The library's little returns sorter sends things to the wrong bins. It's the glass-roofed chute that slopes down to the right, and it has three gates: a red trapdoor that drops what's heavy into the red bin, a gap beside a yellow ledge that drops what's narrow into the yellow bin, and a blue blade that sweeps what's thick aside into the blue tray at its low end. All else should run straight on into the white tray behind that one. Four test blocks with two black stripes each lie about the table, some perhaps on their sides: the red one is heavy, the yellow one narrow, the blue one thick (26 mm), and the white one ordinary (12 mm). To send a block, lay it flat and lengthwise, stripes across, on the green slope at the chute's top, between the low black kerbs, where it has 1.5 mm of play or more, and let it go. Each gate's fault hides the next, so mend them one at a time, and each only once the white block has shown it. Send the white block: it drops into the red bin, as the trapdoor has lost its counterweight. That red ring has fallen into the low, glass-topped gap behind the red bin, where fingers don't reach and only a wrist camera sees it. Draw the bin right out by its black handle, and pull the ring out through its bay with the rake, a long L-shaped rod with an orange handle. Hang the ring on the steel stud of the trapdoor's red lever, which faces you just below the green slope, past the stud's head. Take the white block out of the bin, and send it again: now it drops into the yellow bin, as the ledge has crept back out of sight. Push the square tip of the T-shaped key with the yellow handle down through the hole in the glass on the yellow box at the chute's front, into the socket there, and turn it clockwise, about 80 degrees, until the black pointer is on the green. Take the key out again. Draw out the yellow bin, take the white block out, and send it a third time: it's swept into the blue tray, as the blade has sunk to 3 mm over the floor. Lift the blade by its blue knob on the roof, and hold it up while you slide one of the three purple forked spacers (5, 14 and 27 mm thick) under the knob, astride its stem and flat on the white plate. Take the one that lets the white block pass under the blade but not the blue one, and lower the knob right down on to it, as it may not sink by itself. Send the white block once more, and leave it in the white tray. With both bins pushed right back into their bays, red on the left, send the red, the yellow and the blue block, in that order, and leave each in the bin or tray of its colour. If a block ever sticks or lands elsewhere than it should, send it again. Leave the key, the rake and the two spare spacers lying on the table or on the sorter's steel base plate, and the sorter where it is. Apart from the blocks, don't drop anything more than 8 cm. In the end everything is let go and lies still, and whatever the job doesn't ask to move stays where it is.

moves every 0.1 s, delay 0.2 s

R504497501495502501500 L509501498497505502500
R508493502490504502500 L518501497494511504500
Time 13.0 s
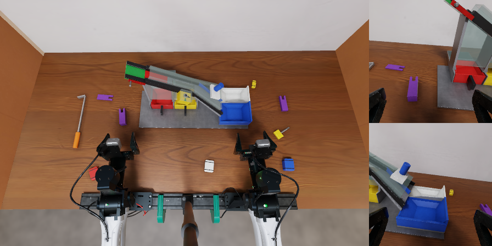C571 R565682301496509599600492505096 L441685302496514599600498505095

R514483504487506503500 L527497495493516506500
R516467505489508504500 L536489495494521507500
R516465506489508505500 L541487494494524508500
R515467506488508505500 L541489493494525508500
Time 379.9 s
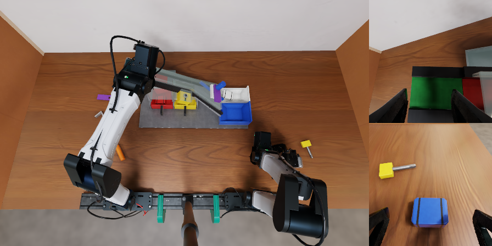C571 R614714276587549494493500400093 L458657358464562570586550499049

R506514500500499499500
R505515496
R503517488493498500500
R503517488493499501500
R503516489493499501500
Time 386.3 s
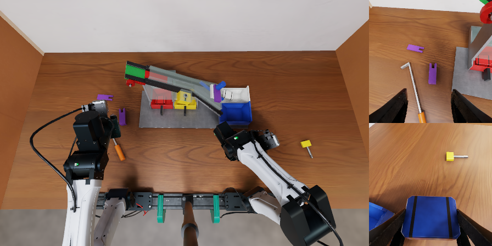C571 R579691295577555532532510406051 L433665311480563575598509518049

R473482513502492502490 L506514494498504495500
R467477517503490503490 L505514495497503496500
R476483512502493502490 L503512495498502497500
R476483511501493502490 L502512495498501497500
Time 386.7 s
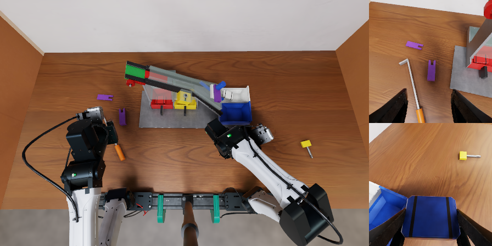C571 R571684300572556540539514409051 L432666308484562577598503518049

R473481512500492501490 L502512495498501498500
R467476516501490502490 L502508496
R476483512501492501490 L501505498
R476483511500492500490 L501502499
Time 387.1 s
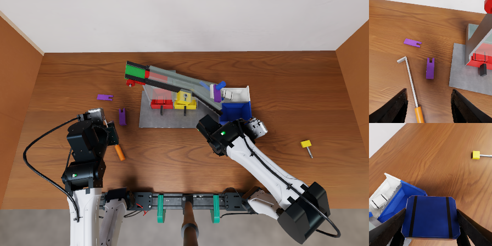C571 R562677305567557547545518413051 L433669307486564576599502517049

R473481512500490500490
R466476516501489501490
R476483511500491500490
R475483511499491499490
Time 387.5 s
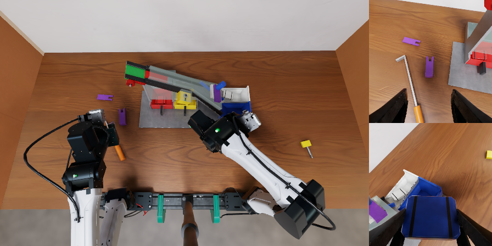C571 R555671308563558552550522416051 L433669306486564576599501517049

R473481512499490499490
R466476515500488500490
R476484510500491499490
R475485510499490499490
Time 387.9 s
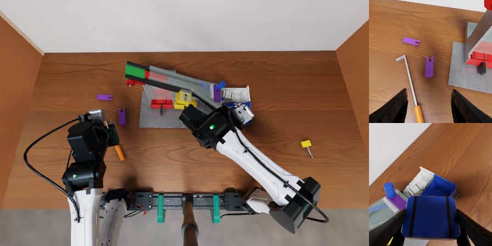C571 R545663314555558560557526422051 L433669306486564576599501517049

R471483512500489499490
R465478515500488500490
R474484511500490499490
R473486512500490498490
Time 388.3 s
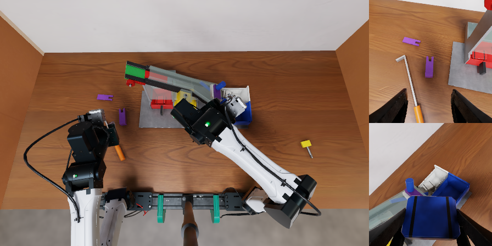C571 R537657318549557566563529428051 L433669306486564576599501517049

R469485513500489499490
R462481517501487500490
R471486511500489499490
R471488511500489499490
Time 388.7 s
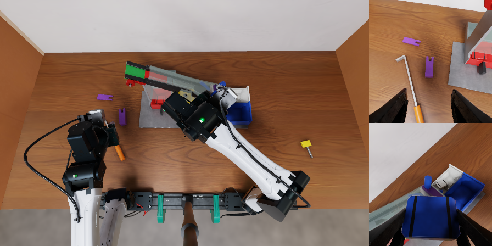C571 R528651323542557571569531435051 L433669306486564576599501517049

R466487514500488499490
R460485517501487500490
R469491511500489499490
R469493511500488499490
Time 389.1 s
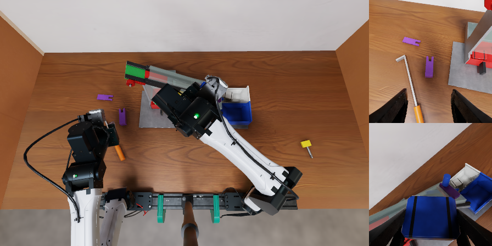C571 R519645328533556576574535442051 L433669306486564576599501517049

R464492514501487499490
R457491517502485500490
R467497511500488498490
R467500511499488498490
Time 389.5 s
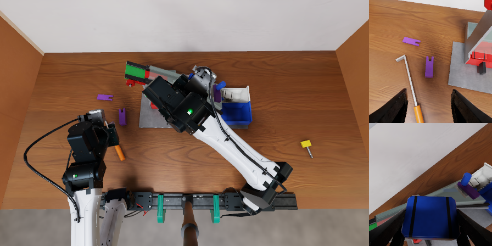C571 R509641333524554581578539451051 L433669306486564576599501517049

R462499514501487499490
R455499517502485500490
R466503510500487498490
R466506510500487498490
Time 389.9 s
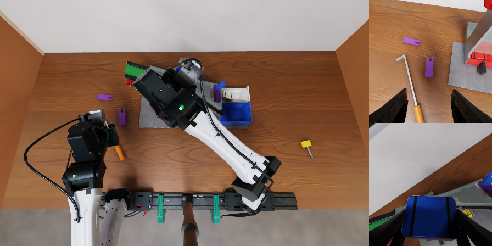C571 R499640339515552584582542460051 L433669306486564576599501517049

R461506513501486500490
R455508516502485500490
R466510510500488498490
R465513509500487498490
